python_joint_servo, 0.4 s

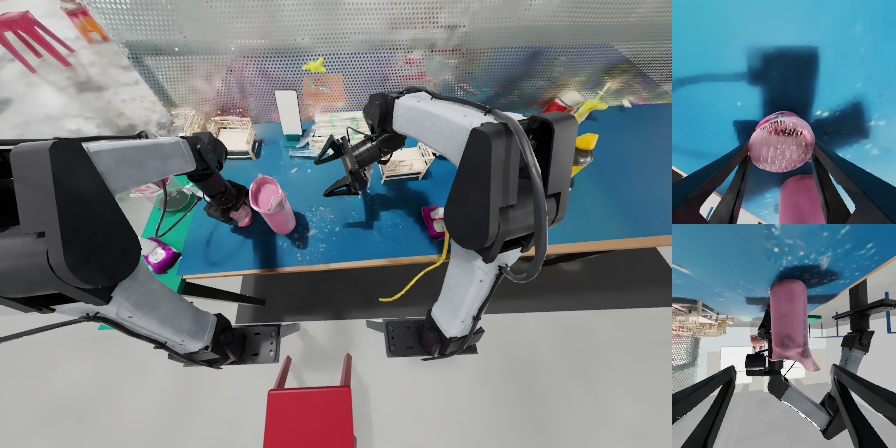R joints 14 121 97 -64 -62 92, 364 10 162, -19 86 -47, -98 -22 -1, 98. L joints 6 109 71 -51 0 -59, 337 265 31, 1 0 -100, 91 -42 1, 62. Camera 52 -4 554, 42 -3 -91, -4 -100 1
right.servo_j([0.239, 2.106, 1.698, -1.124, -1.081, 1.601])
right.gripper.move(0.098)
left.servo_j([0.111, 1.910, 1.234, -0.884, 0.003, -1.029])
left.gripper.move(0.062)

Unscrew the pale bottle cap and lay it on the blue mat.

right.servo_j([0.240, 2.114, 1.701, -1.125, -1.076, 1.597])
left.servo_j([0.103, 1.917, 1.214, -0.869, 0.007, -1.028])
left.gripper.move(0.052)
